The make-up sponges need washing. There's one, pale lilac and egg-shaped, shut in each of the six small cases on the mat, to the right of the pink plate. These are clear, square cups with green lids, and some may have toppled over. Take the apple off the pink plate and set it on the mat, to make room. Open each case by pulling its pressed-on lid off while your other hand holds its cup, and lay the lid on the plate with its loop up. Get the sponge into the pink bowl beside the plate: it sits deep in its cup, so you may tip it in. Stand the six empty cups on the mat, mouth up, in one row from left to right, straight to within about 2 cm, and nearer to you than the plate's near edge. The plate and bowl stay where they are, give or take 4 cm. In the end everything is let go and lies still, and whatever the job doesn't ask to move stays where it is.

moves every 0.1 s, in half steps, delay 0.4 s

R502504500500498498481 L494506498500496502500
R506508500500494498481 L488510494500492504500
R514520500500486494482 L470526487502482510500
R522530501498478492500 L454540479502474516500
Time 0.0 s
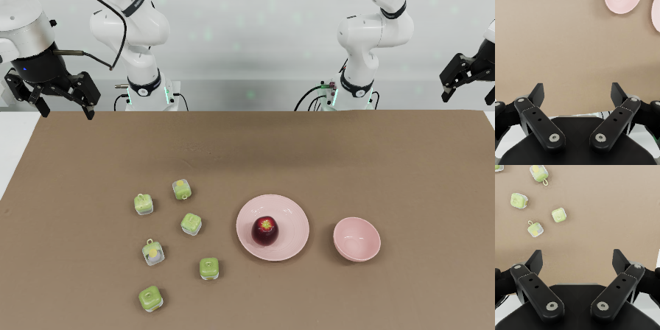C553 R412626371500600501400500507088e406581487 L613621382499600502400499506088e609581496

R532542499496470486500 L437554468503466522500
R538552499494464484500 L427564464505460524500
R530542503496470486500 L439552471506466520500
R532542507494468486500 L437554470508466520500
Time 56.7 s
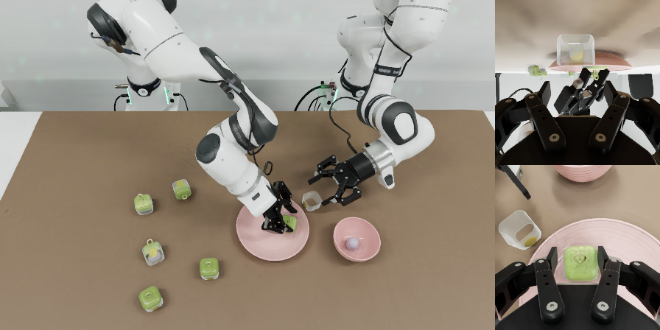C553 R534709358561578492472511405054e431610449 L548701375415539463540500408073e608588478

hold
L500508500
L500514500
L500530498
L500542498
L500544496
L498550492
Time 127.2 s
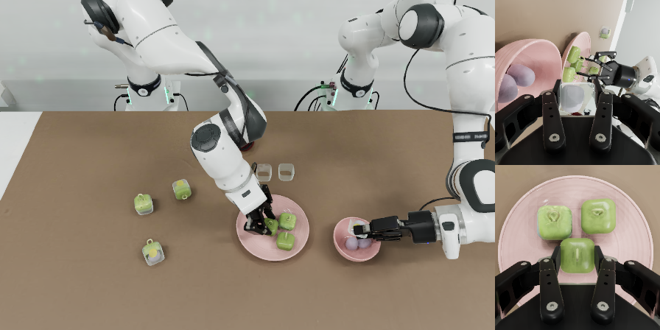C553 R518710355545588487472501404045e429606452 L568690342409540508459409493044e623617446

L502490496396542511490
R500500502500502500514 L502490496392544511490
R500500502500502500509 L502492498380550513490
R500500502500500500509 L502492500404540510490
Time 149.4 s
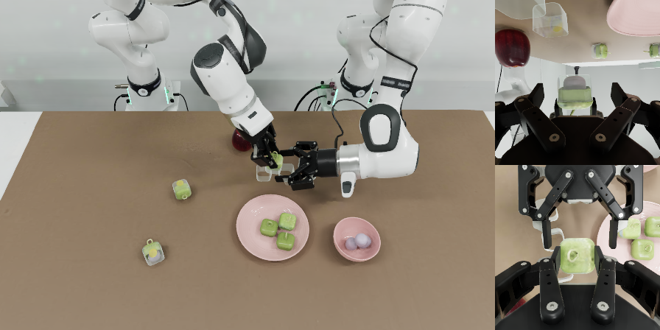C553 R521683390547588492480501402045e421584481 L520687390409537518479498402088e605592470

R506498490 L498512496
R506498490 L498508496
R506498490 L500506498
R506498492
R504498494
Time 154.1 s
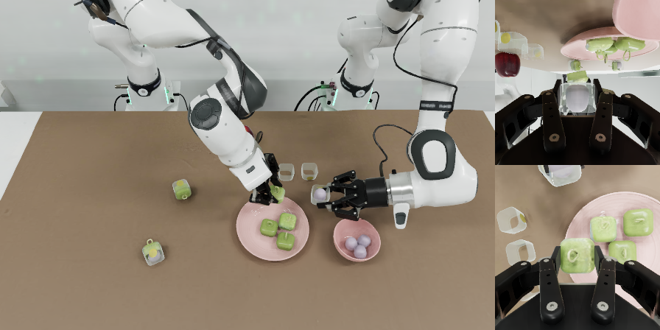C553 R522695370548588503471519406045e424598458 L549691365410541513486500401044e613600459

R506530498 L549488443502498506490
R506526496 L545490449
R506522494 L539490457500500504490
R504518494 L533488461
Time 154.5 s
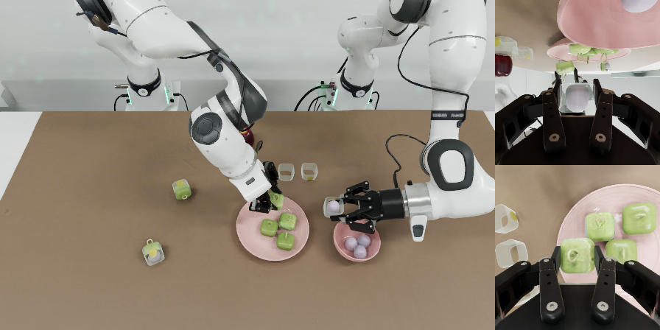C553 R522701369548588506471522407045e425601455 L556691356410541510489500401044e616605454

R504516494 L531486469500500504490
R504514494 L527486475
R504512494 L524486481
R504510496 L522486485
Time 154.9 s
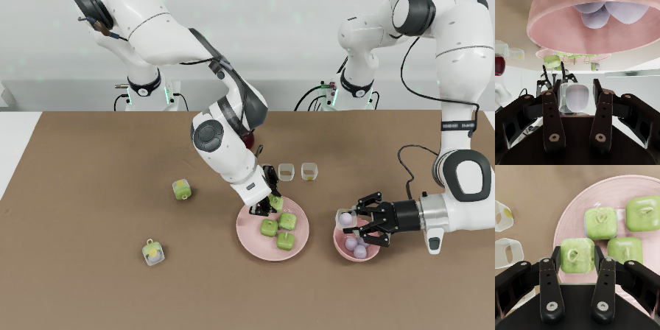C553 R522706369547588507471523407045e425603453 L562691347409541508491500400044e618611450

R504510496 L522486487
R504510496 L522488487502502504490
R504510496 L522488487
R502508496 L518488492
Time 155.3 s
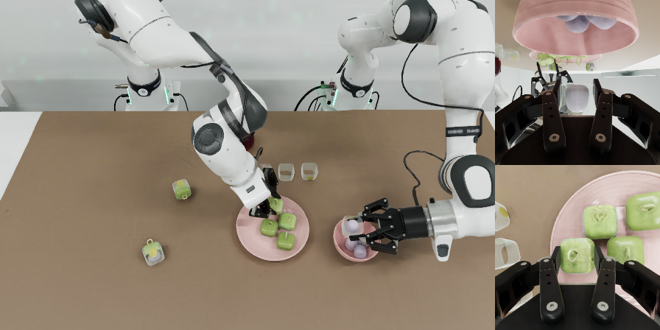C553 R522707369547588507470523407045e426604452 L565690344409541507492500400044e619613448

R502504496 L514488496456520507490
R502502496 L510488502412540512490
R502500496 L510486504382554513490
R502500496 L508486504402544512490
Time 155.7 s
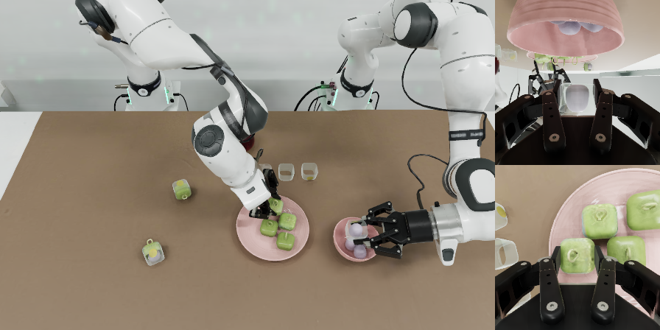C553 R523709369547588507470523408045e426605452 L566690341409541507493500400044e620615446

R502500496 L508486502394548513490
R502500496 L506488502382552513490
R502500496 L506488500368558515490
L504490498396544513490
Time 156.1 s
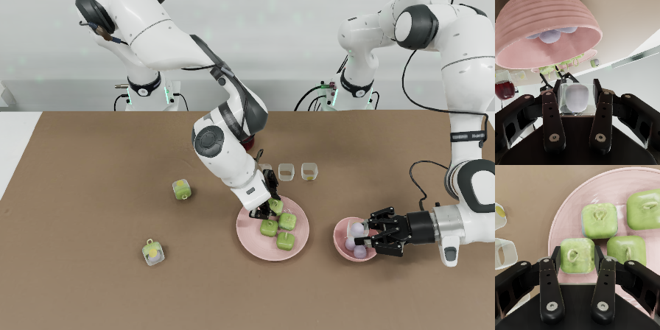C553 R523709369547588507470523408045e426605452 L567690341409541507477465409044e621616446

L504490498392546513490
L504490498380552513490
L504490498368556513490
L504490498398544512490
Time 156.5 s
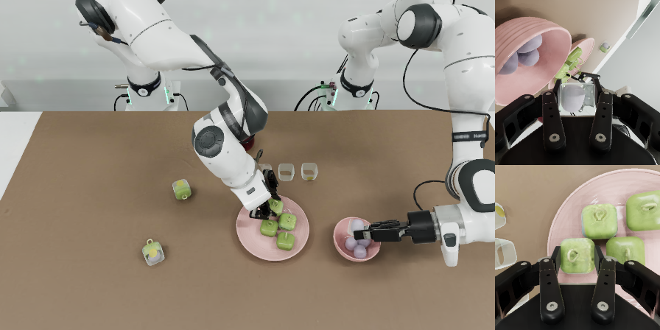C553 R523709369547588507471523407045e426605451 L567690341409541508461422450044e622616446

L506490500392546511490
L506490500380552513490
L504490500368558515490
L504490500396544513490
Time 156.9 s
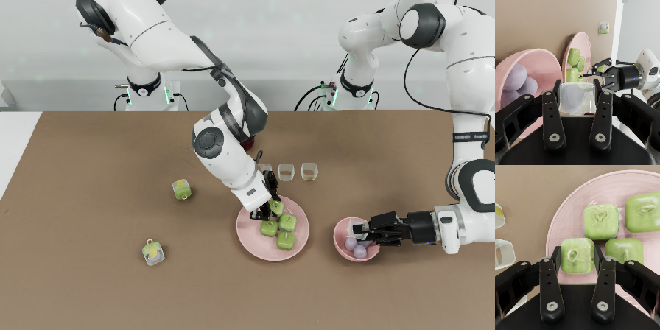C553 R523709368548588507471523407045e426605451 L567690341409540508461410518044e624617446

R500500502500500498514 L504490500390546513490
R500500502500500498509 L504492500380552513490
R500500502500500498509 L502492502404540512490
L502490502440526509490
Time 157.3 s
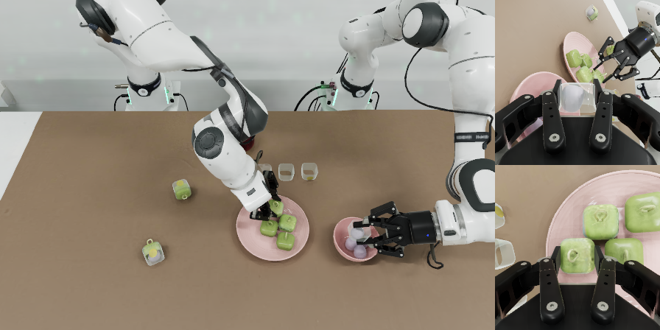C553 R523709368548588507471523407045e426605451 L568690341409541508474430566044e625617447

L502492502470512505490
L502492504484506504490
L500492504490504504490
R502500504 L502492504492504504490
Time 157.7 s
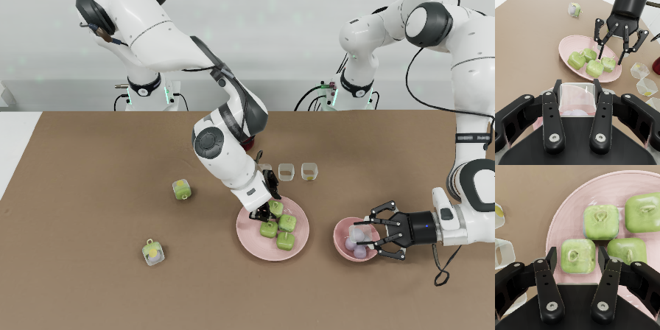C553 R523709368548588507472523407055e426605451 L568690340409540507495470595044e627617447

R500500504 L502492504492504504490
R500500504 L502492504492502504490
R500500504 L502492504492502504490
R500500504 L502492504492502504490
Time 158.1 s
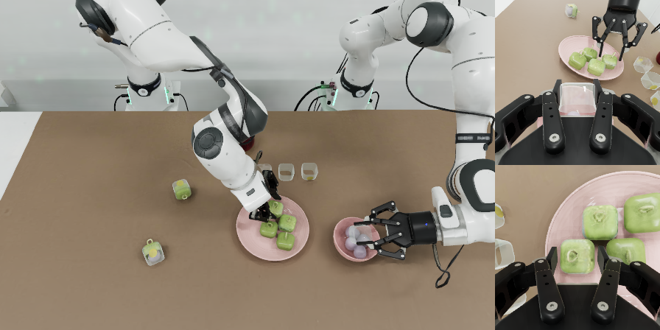C553 R523709368548587507472523407054e426605451 L568690340409540507497476597044e627617447

R500500504 L502492504492502504490
R498500504 L502492504494502504490
R498500504 L502492504494502504490
R498500502 L502494506
R498500502 L500496506
L500498506
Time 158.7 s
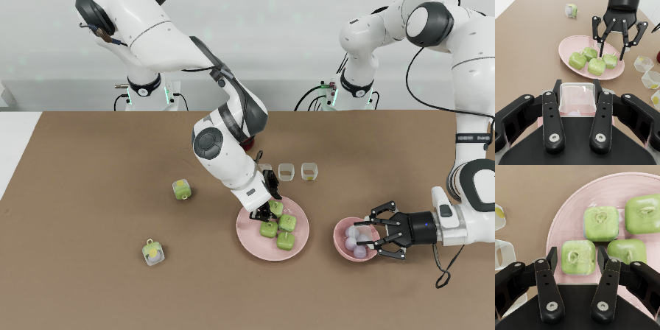C553 R523709368549587507472523407054e426605451 L568690340409540507498478597044e627617447

L498498506
L498498506
L498498506
L500498506
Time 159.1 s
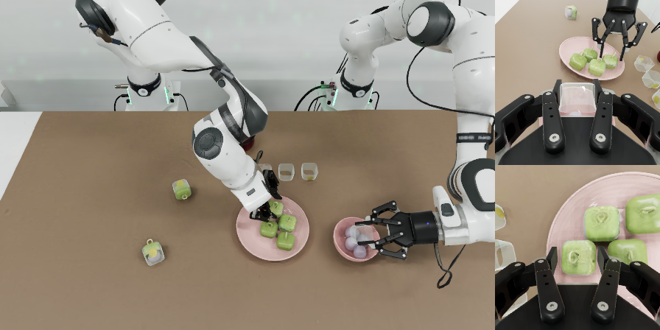C553 R523709368549587507472523407054e426605451 L568689340409540507499479598044e628617447

L500498506
L502498504
L500498504
L500496504
L500496502
R498490502 L500496502526488499490
R498484502 L500496502552478497490
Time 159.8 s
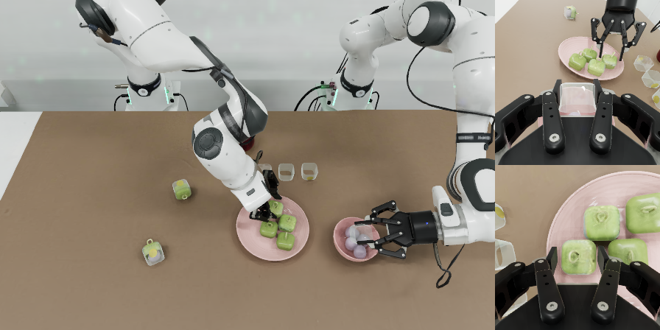C553 R523709368549587507472523407054e426605451 L568689341408539507499480598044e628617447

R492468502502500502500 L500496502592460494490
R486454504504502504500 L500496502620448491490
R472436505508506510500 L500494502632444491490
R474444507510506510500 L498492500602456494490
R466438509512508514500 L496486500606454495490
R450444509518512520500 L496480498618448493490
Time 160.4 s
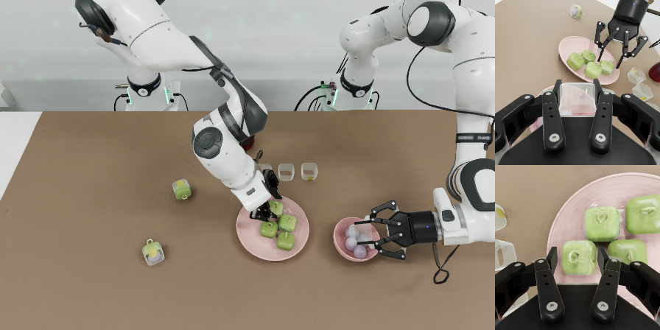C553 R523708368549587507472523407054e425605451 L568690341408540507487454588044e628617447

R436448510521518527500 L496478498632442493490
R446462505515514522500 L496476498602454494490
R440472503515516526514 L496474498606452495490
R434480506517518530514 L498474498618448493490
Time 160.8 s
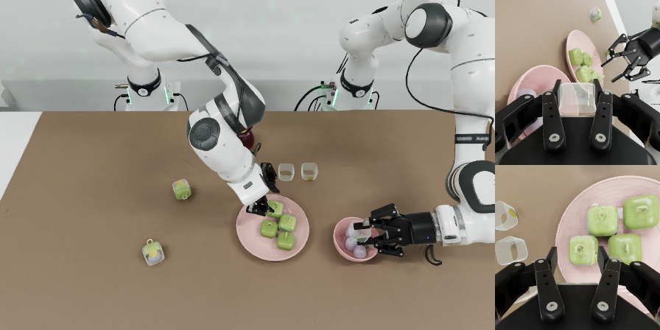C553 R520701370547588509470526408054e424602454 L568692341409540508467416544044e627618446

R422486508521522537513 L498472500618448493490
R416486508521524539500 L498472500608452493490
R416488506521524541500 L498472510578466496490
R416488508521524541500 L498474520550476499490
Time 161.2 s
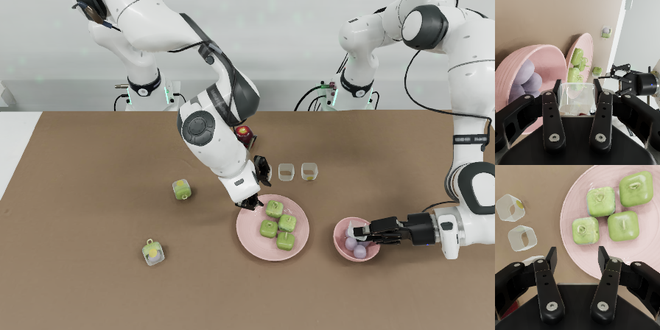C553 R513696371541590515462531413062e423599456 L568692341409540508459410483044e625618446

R416490506519524540500 L497478548540478501490
R416490506517524542500 L496484576538476501490
R418492504515524542500 L496486600542474499490
R422492502515522542500 L497488610544470497490
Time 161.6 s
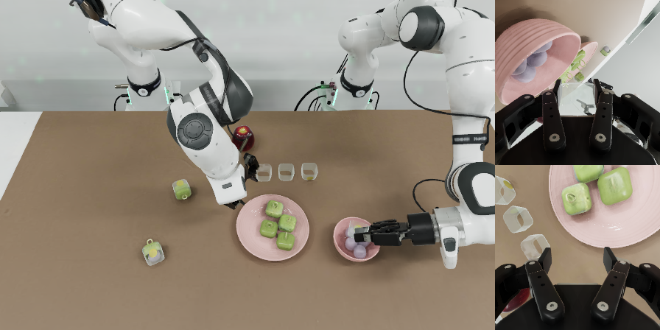C553 R502696373529593523449535422068e423599457 L568692341409541508464433435044e623617446

R440492499511518534500 L498484592536474497490
R440494497509518534500 L500484592536472497490
R438498495509518536500 L500484594536470497490
R444500493507516532500 L500486578532472499490
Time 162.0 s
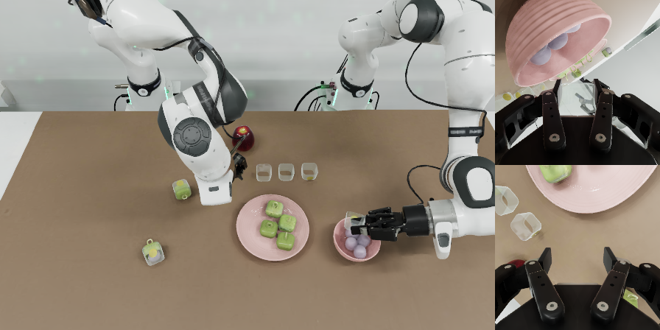C553 R490695376517594530436534431068e423599456 L567694349408539509470446421044e623612450

R442500493507518534500 L500486584534472499490
R438502493509518538500 L502486588536470499490
R446502491507516534500 L502484574530472501490
R444504491507516536500 L502484580532470501490
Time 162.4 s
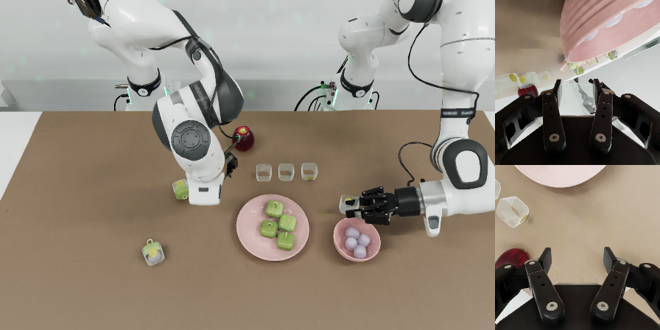C553 R482694378508593535427529438068e423599456 L567695362408540507476461411044e621603457

R438506491507518538500 L502486586536470501490
R444504491505516536500 L502484572532472501490
R442510489505516536500 L502488576528474501490
R442514489505516536500 L502494578526474501490
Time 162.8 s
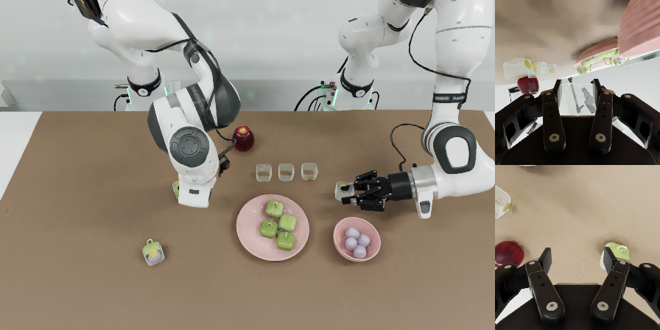C553 R474694380500592540420524445068e423600455 L566697374408540505484476404044e619596464

R446514489503514534500 L502494570522476501490
R454514489501512530500 L502500566516480502490
R462512487499510526500 L503500556512482502490
R466508487499508524500 L503498544508484502490
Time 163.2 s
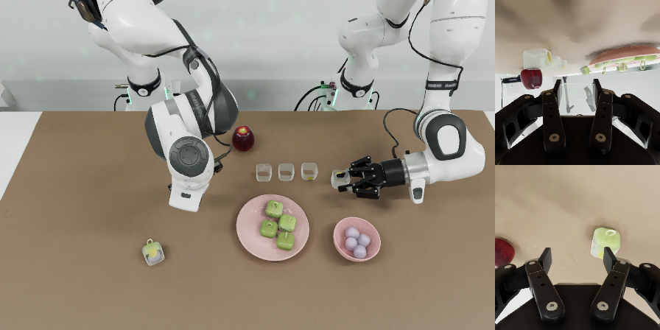C553 R467695381492589544414516451068e424602454 L565699385408540504492490401044e617592471

R468506487499506524500 L503496534504486502490
R472504487499506522500 L503492526502488502490
R476502487498504520500 L506490518498488502490
R478502485498504520500 L506488514498488502490
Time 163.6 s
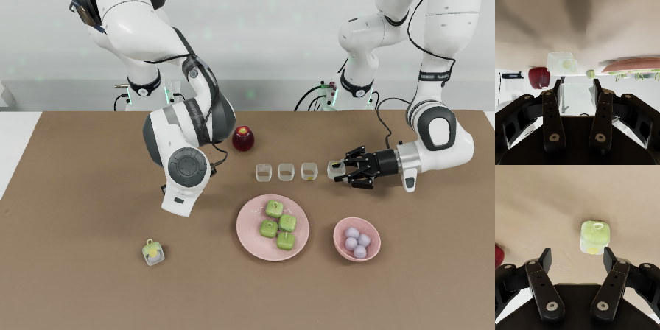C553 R462698381487587547411511455068e424603452 L565703396408540503496499400044e616589475

R478502485498504520500 L506486512496488502490
R478502485498504520500 L506486510498490502490
R478504485498504518500 L504486510496490502490
R480504486498504518500 L504484508496490502490
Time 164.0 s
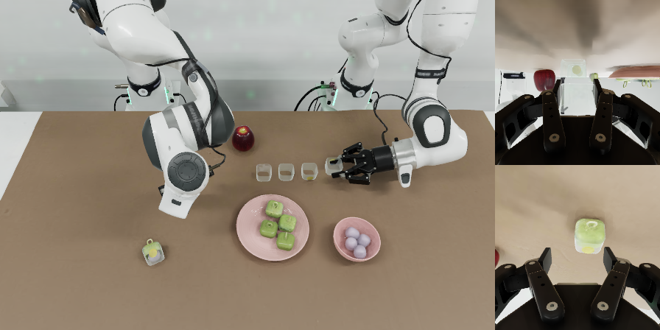C553 R460700382485586548410509457068e424604452 L565706401408540503498501400044e616588477

R482502486498504518500 L504482504496490502490
R482500486498504516500 L504478498496490502490
R484498486498502516500 L506476494498488502490
R484496486498502516500 L506476492498488504490
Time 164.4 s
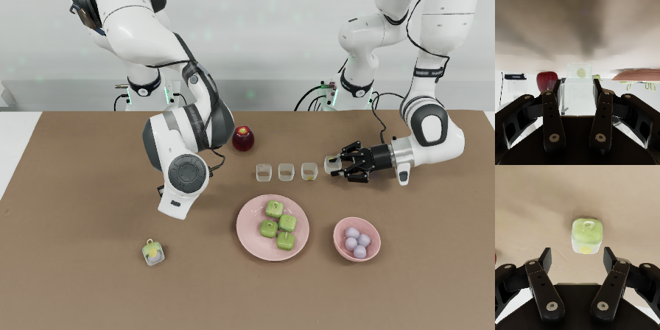C553 R459701382484586549410507457068e424604452 L565707403408540503498501400044e616588477

R486494486496502516500 L504476494498488504490
R486494486496502516500 L504476494498490504490
R486494486496502516500 L504476494496490502490
R486494486496502516500 L504476492496490502490
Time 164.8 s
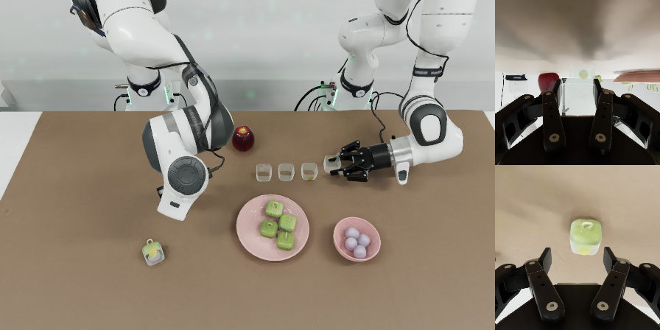C553 R458701382484586549410507458068e424605451 L565708404408540503498501400044e615588478

R484494486496502516500 L504476492496490502490
R490496488498502512500 L504476492498490502490
R494498490500502508500 L504476492498490502490
R494500490500502506500 L504476492498490502490
R494502490 L504476492498490502490
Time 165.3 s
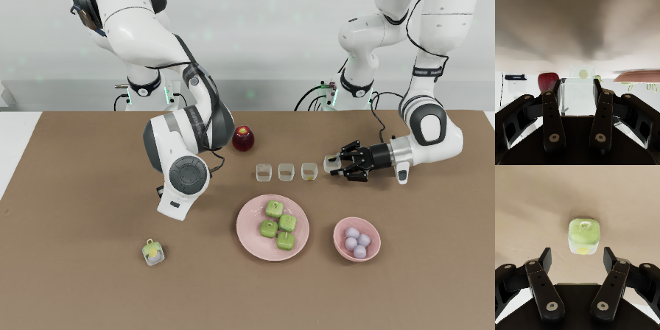C553 R457701382482586548409504458068e425605451 L565708404408540502498501400044e615588478

R494502492 L504476492498490502490
R496500494 L504478496498492502490
R496500494 L502484500498494502490
R496500494 L498490504
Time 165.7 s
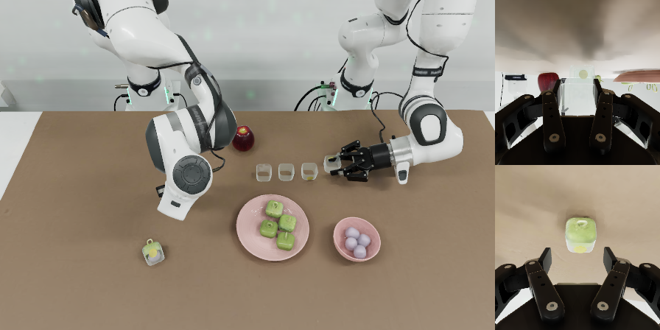C553 R457700381480585548409502458068e426605451 L565708404408540502498501400044e615588478

R496500494 L494494504
R496500494 L494498502
R496500494 L494500500
R498500494 L494500500
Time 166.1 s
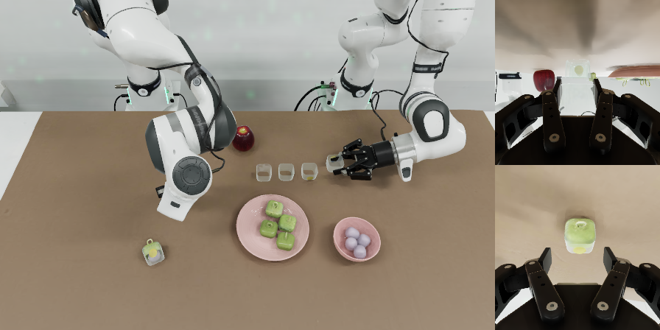C553 R457701381480585548409502458068e426605451 L566705403408540498502500400044e615587480

R498500496 L494500498
L496500498
L496500498
L496500498
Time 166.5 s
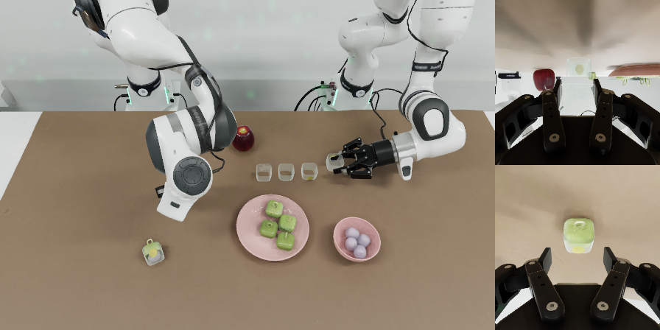C553 R456700381479585548409501459068e426605451 L566705404408539497503500400044e615586481

L496500500
R500506500 L494504500
R500514500 L494510500
R500530500 L496522500
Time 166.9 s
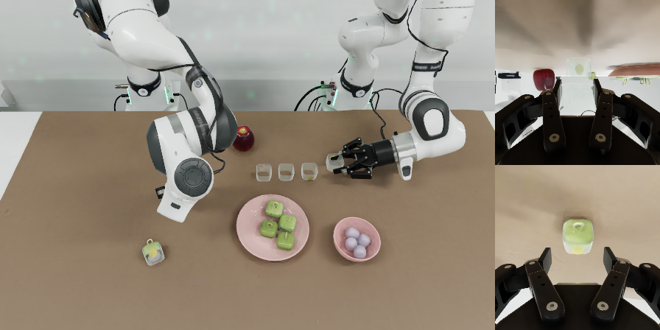C553 R456701380478585548409500459068e426606450 L566705404408539497503500400044e615586481

R500542500 L496530498
R500544498 L498534496
R502544498 L498538494
R502540498 L496540492
R500534498 L496540492
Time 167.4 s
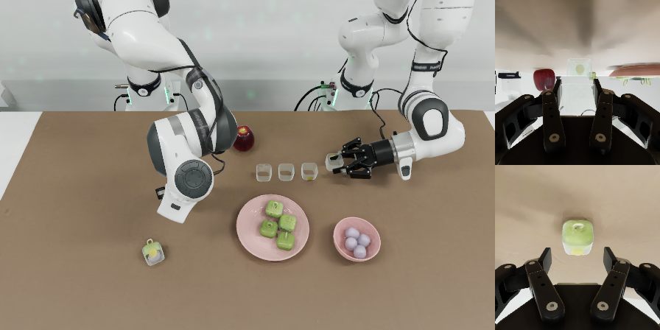C553 R456702381478584549409500459068e426607450 L566705404408539497503500400044e615586481

R500528500 L496540492
R500526500 L496538490
R500520502 L496532488
R500522502 L496532488
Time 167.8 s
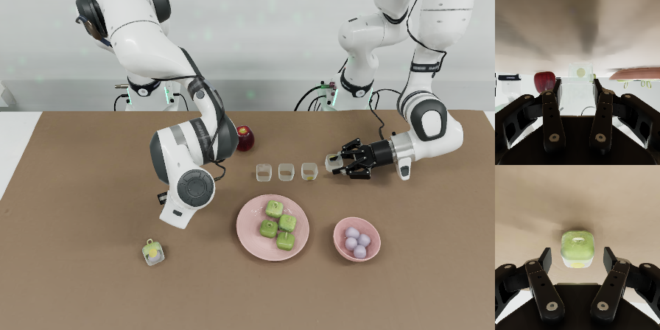C553 R456708380478584549409500459068e427609448 L566707405408540497503499400044e615587480

R498524502 L496532486
R498522504 L496530486
R498518504 L496528486
R498512504 L494526486
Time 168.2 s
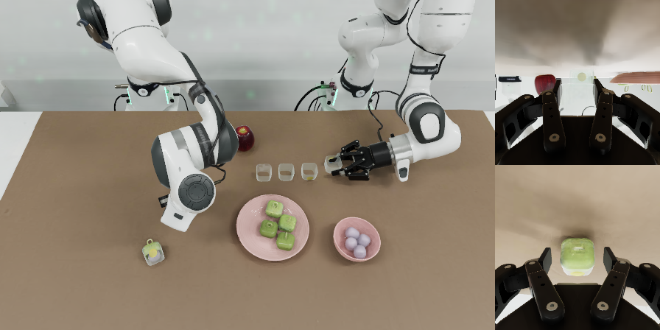C553 R456710380478584549409500459068e427610447 L566709405408540497503500400044e615587478

R500508504 L496524486
R500508504 L496520486
R500508504 L496518486
R498506504 L496514486
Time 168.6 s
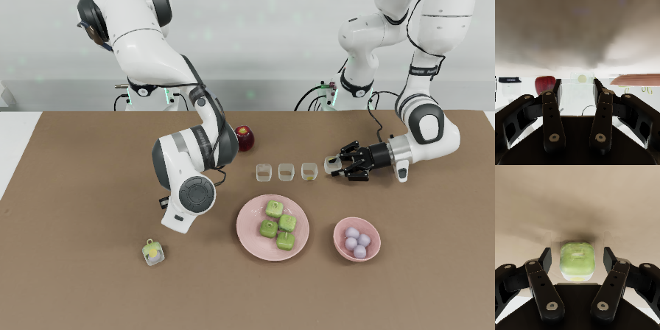C553 R456712380478584549409500459068e427611447 L566711405408540497503500400044e616588477

R498504504 L496514488
R496502504 L496514488
R496502504 L498514488
R498502504 L498514488
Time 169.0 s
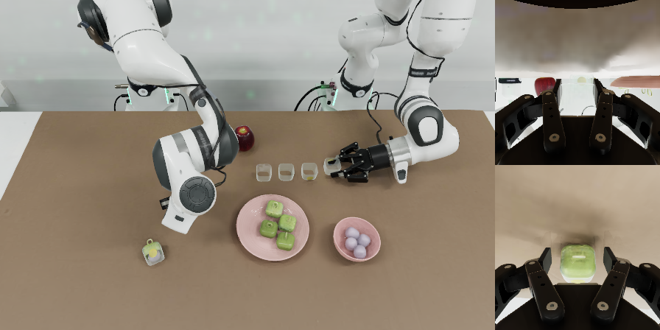C553 R457713380478584549409500459068e427611447 L566712405408540497503500400044e616588476

R498502504 L498514488
R498502504 L498514490
R498502504 L496514490
R498502504 L496514490
R498500506 L498512492
R496498506 L498510492
R496494506 L498508492
R496492506 L498508492
R498492504 L498508492
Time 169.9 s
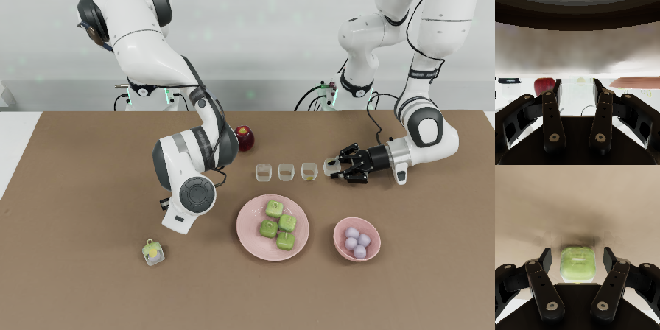C553 R457714380478585549409500459068e427611447 L566712405408539497503500400044e616589476

R498492504 L498508494
R498492504 L498506496
R498494504 L498506496
R498494504 L500504496
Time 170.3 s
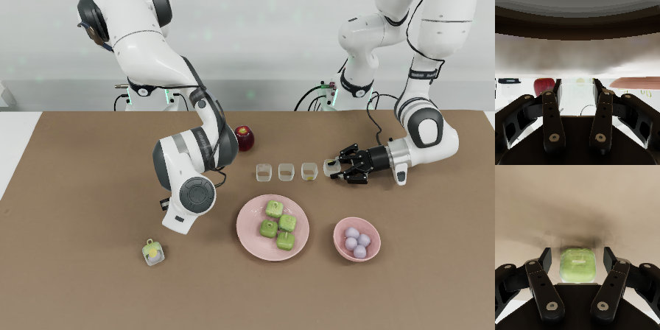C553 R457714380478585548409500459068e427611447 L566713404408539497503500400044e616589475

R498494504 L500504496
R498494504 L500504496
R498494504 L498504496
R498496502 L498504496
L498504496
L498504498
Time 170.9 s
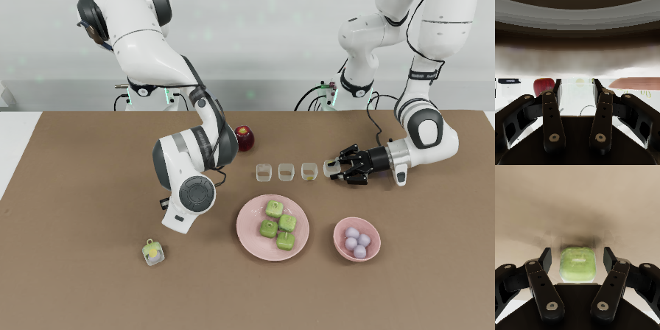C553 R457714380478585548409500459068e427610447 L566713404408539497503500400044e616589475

L500504498
L500504498
hold
hold
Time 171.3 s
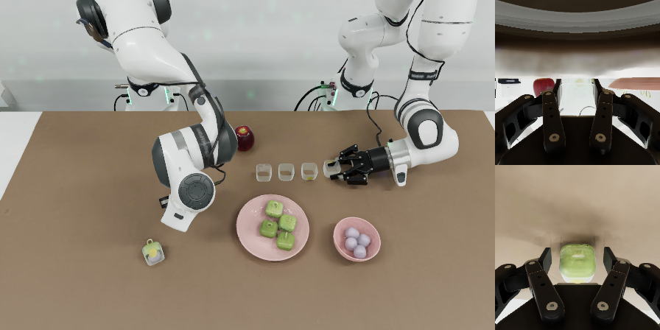C553 R456713380478585548409500459068e427609448 L565713404408539497503500400044e616589475

hold
hold
hold
hold
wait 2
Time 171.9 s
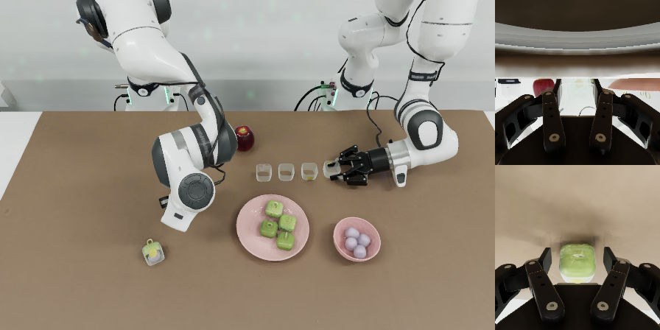C553 R456713380478585548409500459068e427609448 L565713404408539497503500400044e616590474

hold
R502502498500500500460 L500498502500500500540
R502502498500500500460 L500498502500500500540
R502500498500500500460 L500498502500500500540
R500500498500500500471 L500498502500500500534
R500500498500500500475 L500498502500500500520
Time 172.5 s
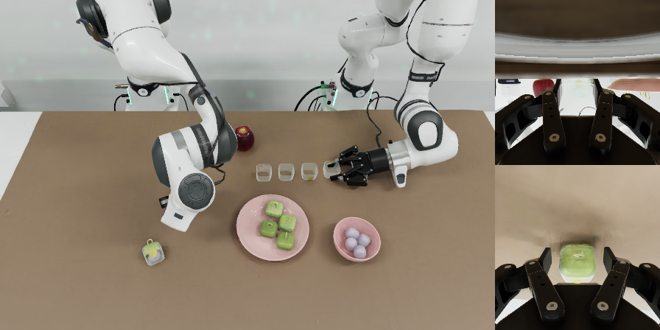C553 R456713380478585548409500459067e427609448 L565714403408539497503500400044e616590474

R502500500500500500475 L500498502500500500507
R502500500500500500475
hold
R502500500
